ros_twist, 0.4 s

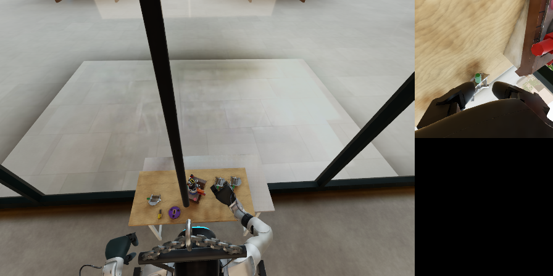R 380 -111 123, 70 27 -66, 21 80 56, 24, tips -25 63 124, -26 95 123, -58 39 54. L 102 264 168, 9 -31 -95, 99 -7 12, 22, tips 13 66 125, 12 90 123, 46 35 50. Camera -75 -17 1056, 66 -4 -75, -5 -100 1

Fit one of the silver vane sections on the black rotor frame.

right_twist: {linear: {x: 0.014, y: 0.003, z: -0.033}, angular: {x: 0.00, y: 0.00, z: 0.00}}
right_gripper: {position: 0.021}
right_thumb: {thumb_x: 0.000, thumb_y: 0.000, thumb_z: 0.000}
right_index: {index_x: 0.000, index_y: 0.000, index_z: 0.000}
right_middle: {middle_x: 0.000, middle_y: 0.000, middle_z: 0.000}
left_twist: {linear: {x: 0.000, y: 0.000, z: 0.000}, angular: {x: 0.00, y: 0.00, z: 0.00}}
left_gripper: {position: 0.026}
left_thumb: {thumb_x: 0.000, thumb_y: 0.000, thumb_z: 0.000}
left_index: {index_x: 0.000, index_y: 0.000, index_z: 0.000}
left_middle: {middle_x: 0.000, middle_y: 0.000, middle_z: 0.000}
